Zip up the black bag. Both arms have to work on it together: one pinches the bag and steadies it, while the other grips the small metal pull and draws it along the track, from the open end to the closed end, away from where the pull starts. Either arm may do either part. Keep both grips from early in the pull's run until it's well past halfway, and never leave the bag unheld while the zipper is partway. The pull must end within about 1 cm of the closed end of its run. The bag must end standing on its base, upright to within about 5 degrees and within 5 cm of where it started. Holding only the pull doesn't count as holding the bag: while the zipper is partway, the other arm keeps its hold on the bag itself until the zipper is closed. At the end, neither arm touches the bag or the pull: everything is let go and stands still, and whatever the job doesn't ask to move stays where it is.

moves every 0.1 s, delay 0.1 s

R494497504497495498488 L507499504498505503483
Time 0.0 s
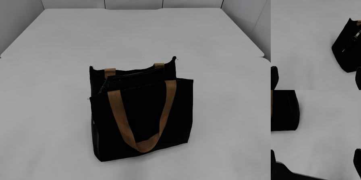C543 R569553270483557580598499521100 L430545274517548586598485489100

R488494507495490495488 L514498509496511505483
R478487516492482492483 L526497517493520508475
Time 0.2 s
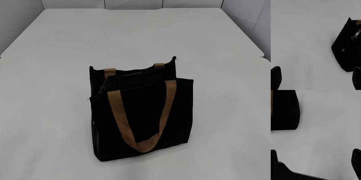C543 R568553271481560578597498525089 L432546275519550584598488485084

R471481523491476491488 L533494524492527510483
R467480534491472492482 L539493531494531509475
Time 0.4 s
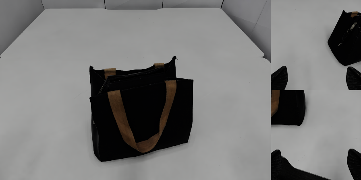C543 R564551274475567570593495537078 L437546278527557578596492473068

R465480541493470494488 L542493535496533508482
R464484552495470497483 L544497542498534506475
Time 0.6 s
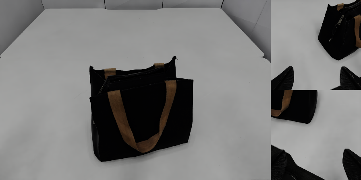C543 R558549279468572561585494552066 L443546283538562569589495455051

R463487560497469500488 L546499547499534504483
R466496567499471503482 L547506554501533501475
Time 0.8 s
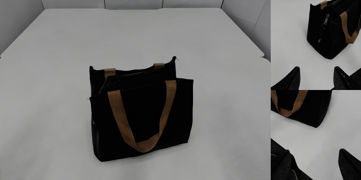C543 R552547288458575551574497567055 L451546290548566558579497438035

R469503571501473504487 L548512560503532499482
R473513569503478505494 L544523560504526498492
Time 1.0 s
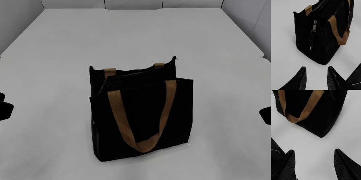C543 R547548299449576541563500578043 L458548299558566548566496425018

R476519566504482505500 L541529558505522498500
R480523556504488504500 L534533547504514498500
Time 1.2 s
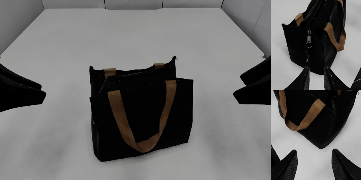C543 R543552309443574535553502585043 L465554309565565540554497416018

R482524546504491504500 L529533539503509499500
R484521532503495502500 L522527526503505500500
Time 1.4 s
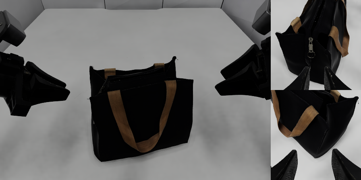C543 R540557317439573532549502587043 L470560315567565536549497413018

R486517521503497501500 L517521518502503500500
R491509513 L511512510
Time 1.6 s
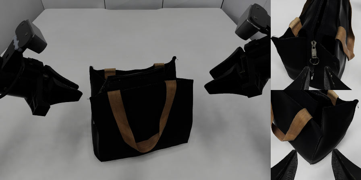C543 R538560321438572531547502588043 L472564318567565536547499412018

R495503508 L506505506
R497501504 L504501503
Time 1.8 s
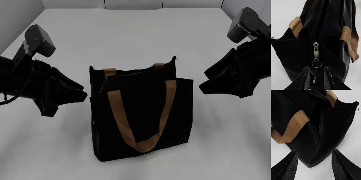C543 R537561322438572532547501588043 L473566319567564536547500412018

R497500503 L503500502
R498500503 L503500502
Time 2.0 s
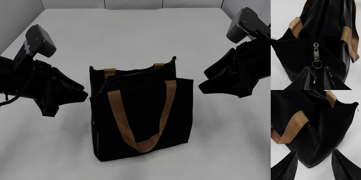C543 R537561322438572532547501588043 L474566319568564536547500412018

R498501503 L502500502
R498500503 L502500502
R499500502
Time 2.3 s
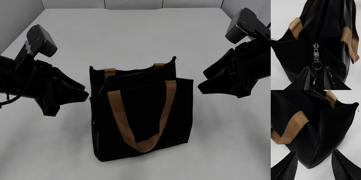C543 R537561322438572532547501588043 L474566320568564536547499412018

hold
hold
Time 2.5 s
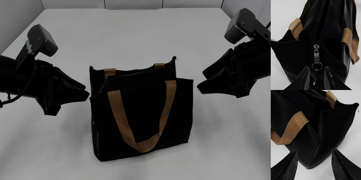C543 R537561322438571532547501588043 L474566320568564536547499412018

hold
R494505504500499500500 L504504502
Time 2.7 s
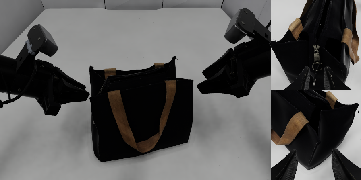C543 R537561322438571532547500589043 L474566320568564536547499412018

R489510507500498500500 L508508504
R490510506 L508507504
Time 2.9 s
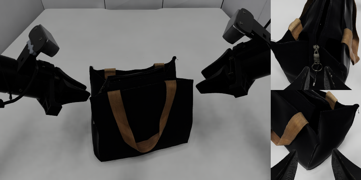C543 R535563323438571532546501589043 L475567320568564535547499412018

R491509505 L507506505
R492509505 L507505505
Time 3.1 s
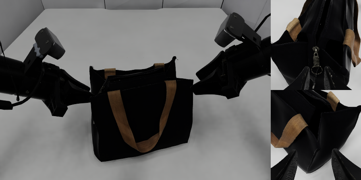C543 R534564324437571531545500589043 L476568321568564535547498412018

R492509504 L506505504
R494507503 L505504503
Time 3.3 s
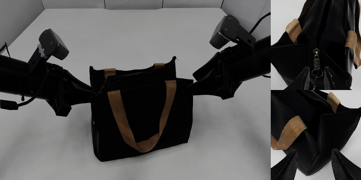C543 R532566325437571531545500589043 L478569322568564535547499412018

R495506502 L505504503
R495507501 L505505503
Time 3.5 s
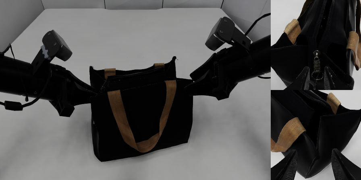C543 R531567326437571532545500589043 L478570322568564536547499412018

R495506501 L505504502
R497504500499499500460 L505504502
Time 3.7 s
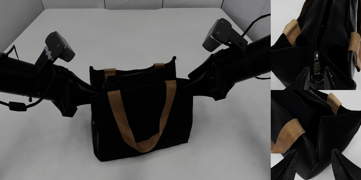C543 R530567326437571532545500589043 L479571323568564536547499412018

R499503499499499500460 L505504503
R500501498500499500473 L503503502500500500483
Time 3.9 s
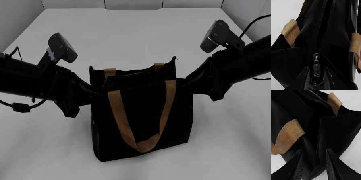C543 R530568327437571531545500589017 L480571323568564536548499412018

R500501499500500500484 L502501500500501500483
R500501498500500500484 L501500499500501500493
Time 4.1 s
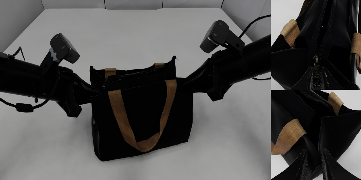C543 R530568327437571532545500589017 L480571324568564536548499412008

R500501498500499500484 L501500499500501500493
R500501498 L500500499500501500493
R500501498
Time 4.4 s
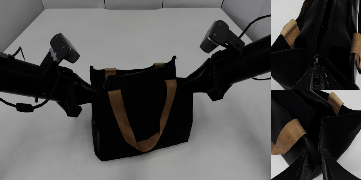C543 R530568327437571532545500589017 L480571324568564536548499412008

hold
hold
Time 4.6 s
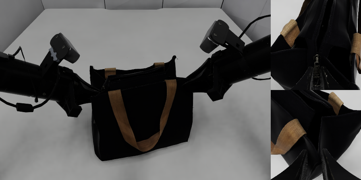C543 R530568327437571532545500589017 L480571324568564536548499412008

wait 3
L500497499496501507493
L500493500493502514493
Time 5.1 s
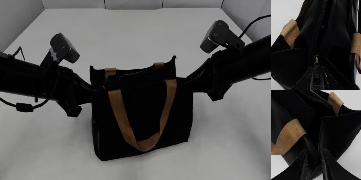C543 R530568327437571532545500589017 L480571324567565535547499412008

L501490500490502519493
L501489499489502521493
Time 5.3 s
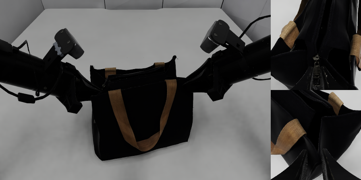C543 R530568327437571532545500589017 L481570324561574530544500410008

L502489500489501522493
L503489501489501522493
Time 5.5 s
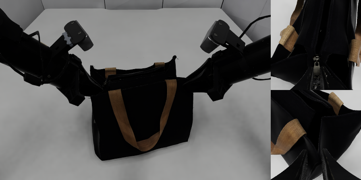C543 R530568327437571532545500589017 L481568324552582524542500409008

L507489502490501521493
L509490502490501521493
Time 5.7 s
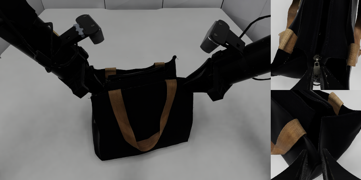C543 R530568327437571532545500589017 L482566324541590517541499409008

L515491503492500517493
L519493504494500513493
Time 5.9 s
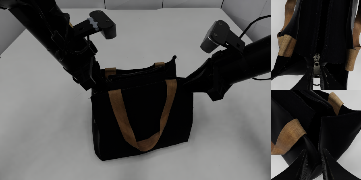C543 R530568327437571532545500589017 L483565325530595511539498408008

L526496506498501506493
L531498508501502500493
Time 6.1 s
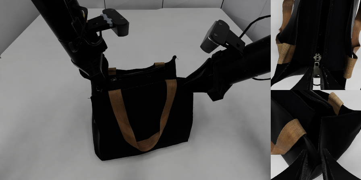C543 R530568327437571532545500589017 L486565326524597508539498408008

L536499509503501496493
L540499509503500494493
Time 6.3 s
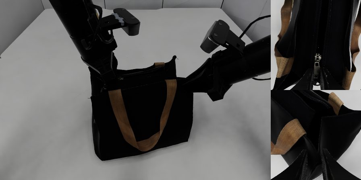C543 R530568327437571532545500589017 L491565327524597508538498407008

L542499510503500493493
L543499510503500493493
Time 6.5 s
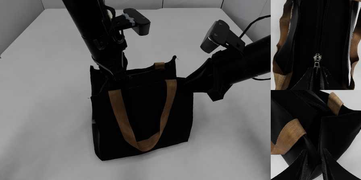C543 R530568327437571532545500589017 L496566329525596508537498407008

L533498507503499494493
L530496507503499493493
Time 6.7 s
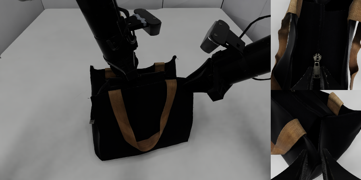C543 R530568327437571532545500589017 L501567330526596509537498407008

L529495506503499493493
L527495506503499494493
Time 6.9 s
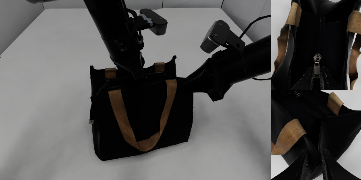C543 R530568327437571532545500589017 L503567331528596509537498407008

L526495505503499494493
L523495504503499494493
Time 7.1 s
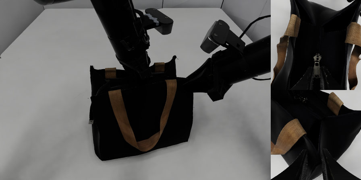C543 R530568327437571532545500589017 L506567332529595510537498407008

L521495504503499495493
L520495503502499495493
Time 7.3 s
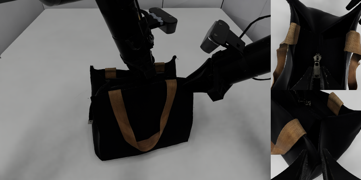C543 R530568327437571532545500589017 L508567332530595511537499407008

L519495503502499495493
L517496502502500495493
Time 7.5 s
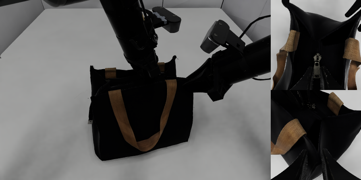C543 R530568327437571532545500589017 L510566333531595511537499407008

L517497502502500496493
L515497501502499496493
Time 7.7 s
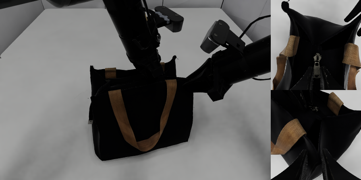C543 R530568327437571532545500589017 L511566333531594512537499407008

L513497501501499496493
L510497500501499497493
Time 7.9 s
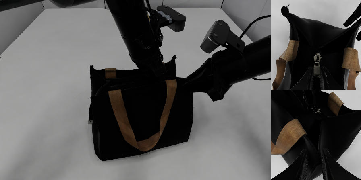C543 R530568327437571532545500589017 L512566334532594512538499407008

L510497500501500497493
L509498499501500497493
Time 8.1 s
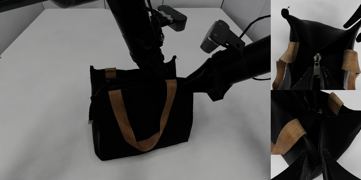C543 R530568327437571532545500589017 L513566334532594512537499407008

L507498499501500497493
L507498499
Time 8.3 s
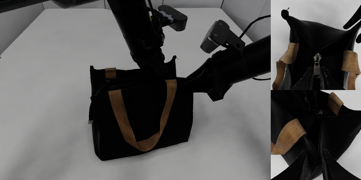C543 R530568327437571532545500589017 L513566334532594512537499407008

L506498499
L506498499
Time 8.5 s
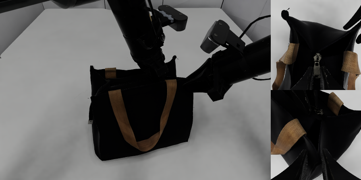C543 R530568327437571532545500589017 L513566334532594512538499407008

L505498499
L505498499
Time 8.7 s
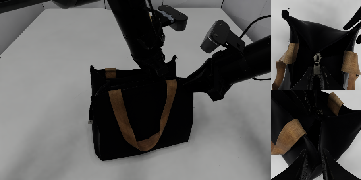C543 R531568327437571532546500589017 L513566334533594512538499407008

L504498499
L504498499
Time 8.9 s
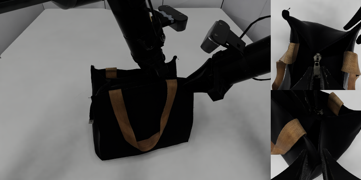C543 R531568327437571532546500589017 L513566334533594512538499407008

L504498499
L502498498500500499514
L501498497500500499509
R499500499500500500504 L499494497501500497506
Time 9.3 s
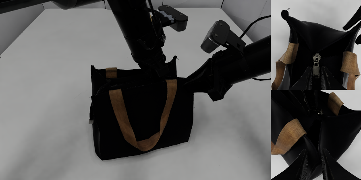C543 R531568327438571532546500589017 L514566333533594512538498407018

L496489499502500496500
R499499499500500500526 L489482497503500493505
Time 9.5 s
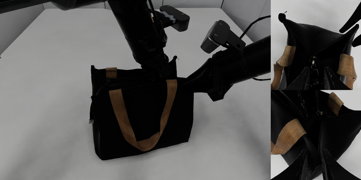C543 R531568327437571532545500589017 L515566333536593513538498408017

R500498499500500500526 L485474496504500490505
R507491500500501501516 L481469496506500488509
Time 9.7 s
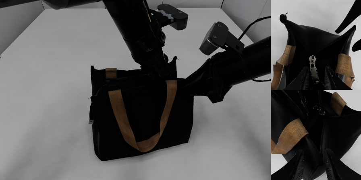C543 R530569325437572530543501590040 L515563331541590514538497407021

R514483501 L477468499507500488507
R520473499501503501500 L477473501506499491508
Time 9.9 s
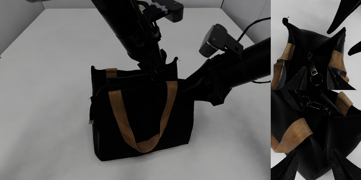C543 R530568323436572527541502591042 L513558330548586516537497407027

R525465499502504501500 L479478501505500493505
R522466501502505501500 L482485501503500496505
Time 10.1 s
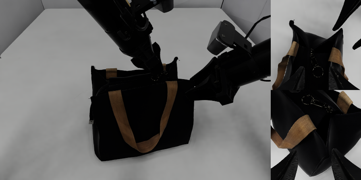C543 R533565322436572527540502591042 L511555330553583519538497407032

R519470503502505501500 L484489501503500498500
R513479506502505501500 L486493502
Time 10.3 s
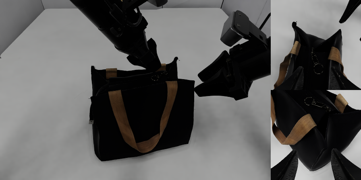C543 R535561320436572527540502591042 L510553329555581520537497407034

R509485508502505501500 L487495503
R507489510503505501500 L488496503
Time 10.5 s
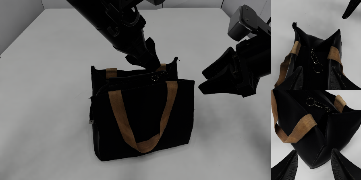C543 R536560320436572526540502592042 L509553329556581520537497407034

R506490511503505501500 L489497503
R506490511503505501500 L489497503
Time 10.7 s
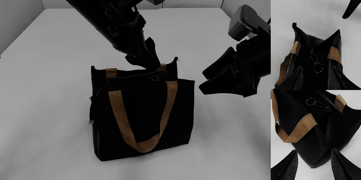C543 R536560320436572526540502592042 L509552329556580520537498407034

R506490511503505501500 L491498502
R505491509502505501500 L493500500
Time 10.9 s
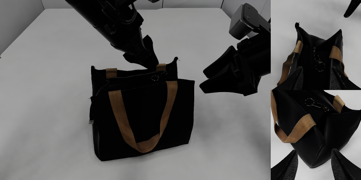C543 R537559321436572528542502591042 L508551330556580522538498407034

R503494506502504501500 L496501499
R502497504 L497501499
